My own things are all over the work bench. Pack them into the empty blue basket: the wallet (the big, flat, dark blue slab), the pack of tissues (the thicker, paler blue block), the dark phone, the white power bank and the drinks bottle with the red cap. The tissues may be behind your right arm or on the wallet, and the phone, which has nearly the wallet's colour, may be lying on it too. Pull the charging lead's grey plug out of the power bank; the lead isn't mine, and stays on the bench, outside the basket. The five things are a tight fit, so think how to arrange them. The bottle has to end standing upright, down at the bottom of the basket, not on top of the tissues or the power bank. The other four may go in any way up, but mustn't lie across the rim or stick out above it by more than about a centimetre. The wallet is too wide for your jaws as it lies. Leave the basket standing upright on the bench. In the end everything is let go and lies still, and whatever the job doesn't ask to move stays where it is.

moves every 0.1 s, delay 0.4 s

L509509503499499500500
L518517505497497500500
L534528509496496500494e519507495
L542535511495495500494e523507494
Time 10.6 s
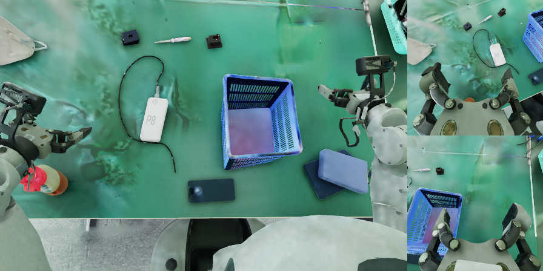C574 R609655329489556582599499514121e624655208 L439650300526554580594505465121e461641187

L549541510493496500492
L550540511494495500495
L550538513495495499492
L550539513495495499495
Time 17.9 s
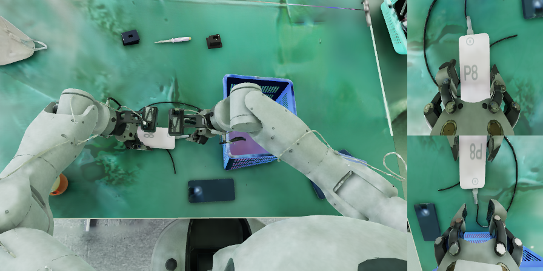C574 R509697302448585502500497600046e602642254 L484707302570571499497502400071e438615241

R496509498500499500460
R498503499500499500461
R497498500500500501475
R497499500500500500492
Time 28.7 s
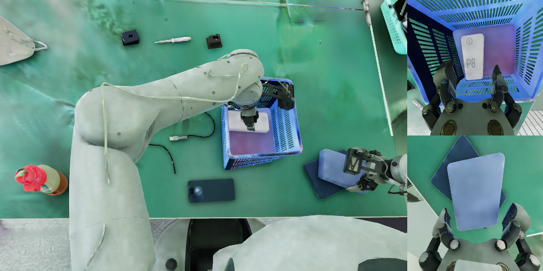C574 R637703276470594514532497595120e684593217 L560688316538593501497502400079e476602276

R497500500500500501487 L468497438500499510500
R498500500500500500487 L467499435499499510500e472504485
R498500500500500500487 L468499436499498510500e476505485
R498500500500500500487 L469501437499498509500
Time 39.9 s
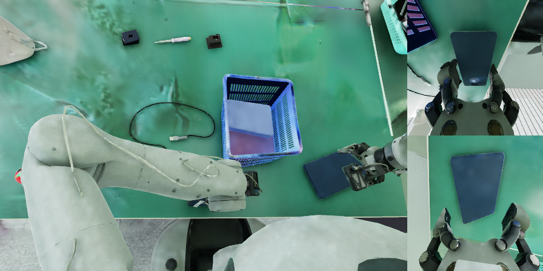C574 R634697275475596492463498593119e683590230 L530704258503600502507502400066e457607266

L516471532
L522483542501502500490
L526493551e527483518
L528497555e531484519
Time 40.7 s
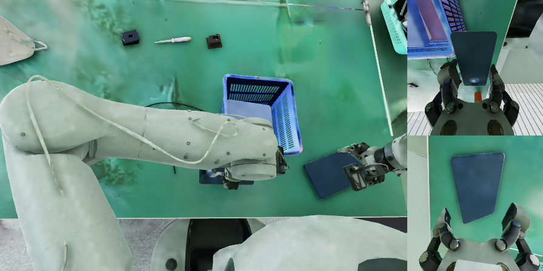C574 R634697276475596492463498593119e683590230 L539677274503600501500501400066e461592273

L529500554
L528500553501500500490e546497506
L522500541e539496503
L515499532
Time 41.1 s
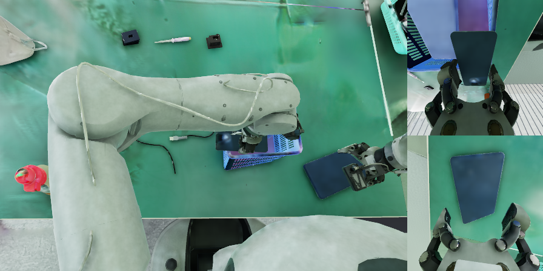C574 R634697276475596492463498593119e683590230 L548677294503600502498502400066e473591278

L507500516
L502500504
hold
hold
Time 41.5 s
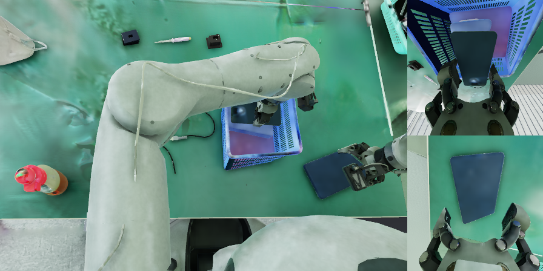C574 R634697276475596492463498593119e683590230 L560678315503600503497503400066e491590281

hold
L500510500
L501521501
L500530501499500500490
L501533500
L499527500
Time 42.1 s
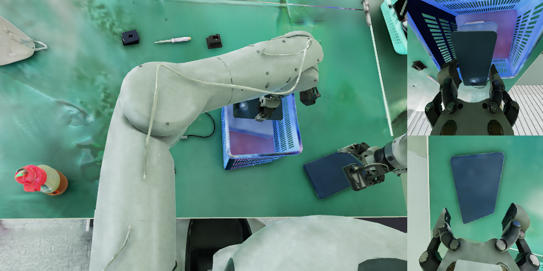C574 R634697276475596492463498593119e683590230 L561678317503600503498503400066e494591280

L499520499
L500514501
L500513500
L500508500
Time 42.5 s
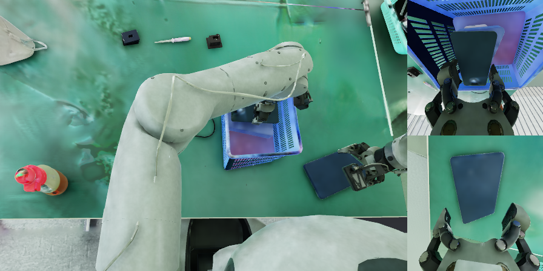C574 R634697276475596492463498593119e683590230 L562689318504600502498502400066e498597279

L499503500
hold
hold
R496510498 L499500501501501500518
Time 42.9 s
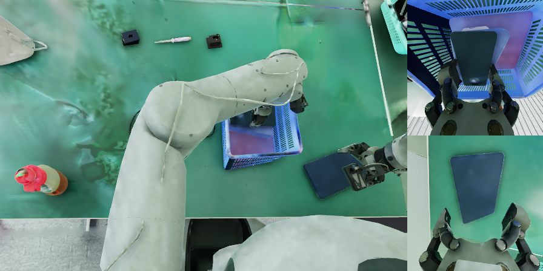C574 R634697276475596492463498593119e683590230 L562695318504600502499502400066e500600278

R493520497 L499500501501501500518
R492525494 L499485501500500500515
R493525494 L498471502
R496521496 L492458501501498498500
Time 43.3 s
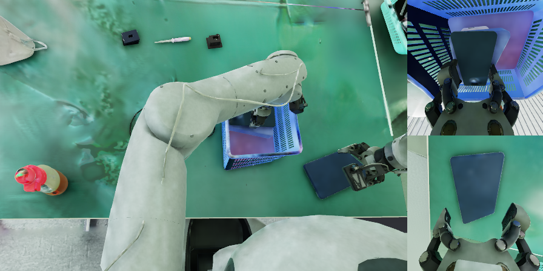C574 R634697276474596493464497593119e683591230 L562695318504600502498502400066e500600278

R498518496 L484454498501497497500
R499516497 L465465493501495494500
R499515497 L451479488501492491500
R500509497 L438490483501490491500
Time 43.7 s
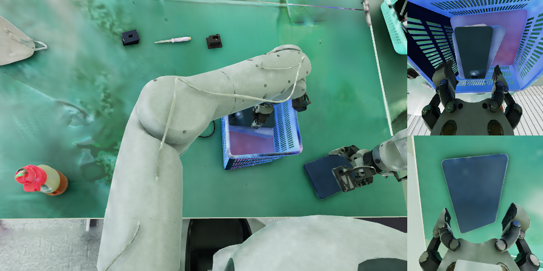C574 R631706275474596493464497593119e681593236 L561688317504600502498502400082e495596279

R499504497 L438493481501489490500e418504466
R499501498 L439499477503486488505e419510453
L441504474504483486505
Re498496505 L443510468504481485507
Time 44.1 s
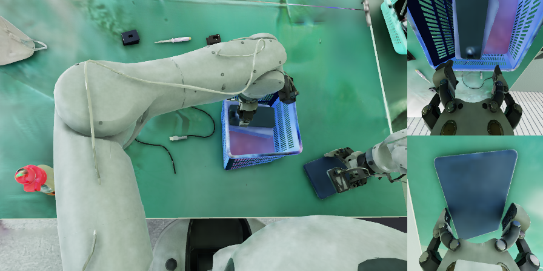C574 R631711275474596493464497593119e679595239 L546676314513599504508503400082e472589277

Re498496506 L444514466506478484500
L446519462506477484506e453499415
L447521461506476484500e466493418
L459518468504481488500
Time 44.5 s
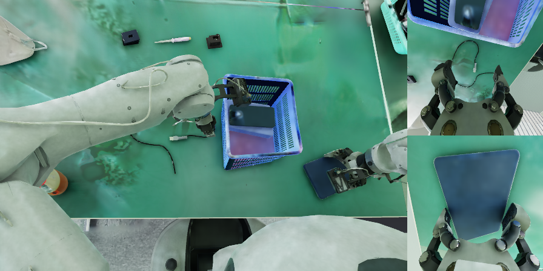C574 R631712275475596493464498593119e679595240 L521675306529594515531505405087e441590257

L470514474502487492500
L487506487501494496500
L494504493
hold
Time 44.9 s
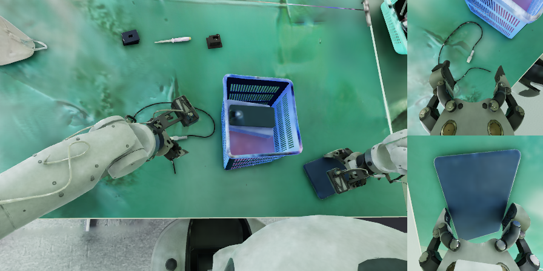C574 R631712275475596492463498593119e679594241 L502680296542584535558505419093e424589229

hold
R504500491 L491498490503494499505
R508500481 L480497481506489498500
R512501473 L465499464507482497507
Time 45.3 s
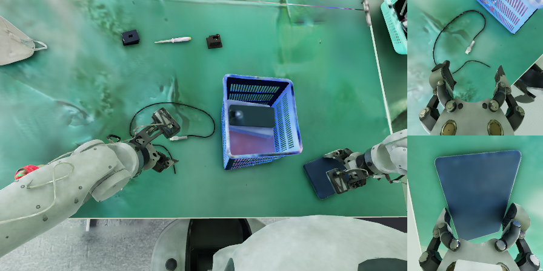C574 R631712274475596492463498593119e679594241 L494684290543580541567502426093e421586219

R514501471 L457498456509477497505
R514501471 L453499448508475497508
R514501471 L454499448509475496506
R514501470 L452500449509475496508
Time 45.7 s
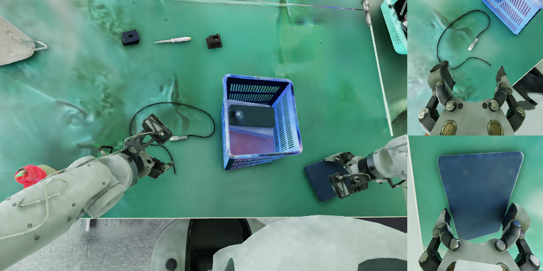C574 R632711270474596493463497593120e680593237 L488682286540575552576505435098e421582212

R514501470 L451501449508476496505
R514501470 L449501454507478497507
R514502469 L447502457507479497505e498504508
R513502470 L444501463507482497500e498506510
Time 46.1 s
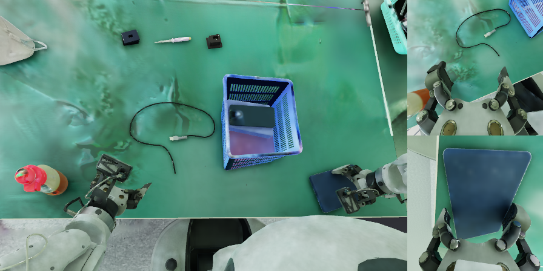C574 R636711261474596493463497593120e683592229 L472679271523564574592509463106e421572200

R513502471 L445504466505485498500
R509502481 L443503473504487499500
R505502489 L444503477504489499500
R504502494 L456501484503492500500
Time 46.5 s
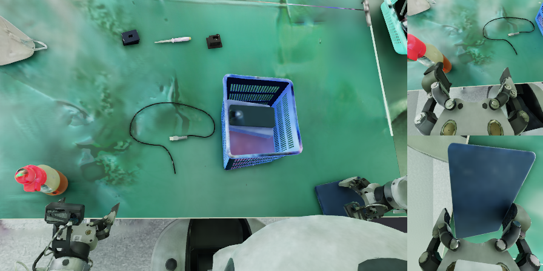C574 R641711250474596494463496593120e685591218 L447677252497550587600505500115e421571199

R504501494 L470502488501495500500
R503501495 L486501494
R503502495 L495501498
R503502496
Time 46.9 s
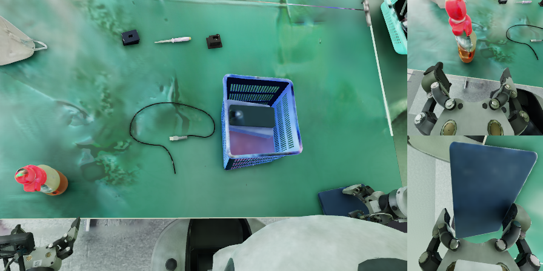C574 R643711246474596493463496593120e685590213 L424678241482543588598501519115e421574201

R502501497
R502501497
R502501498
R502501498
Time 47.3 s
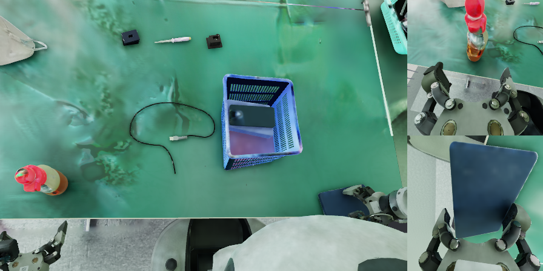C574 R643711245474596493463497593121e685590212 L419678239479543588597501522115e421575202

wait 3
R498496501510503501500
R495491503520506501500
R493488498525508502491
R494488496528508503491
R500491487528509503478
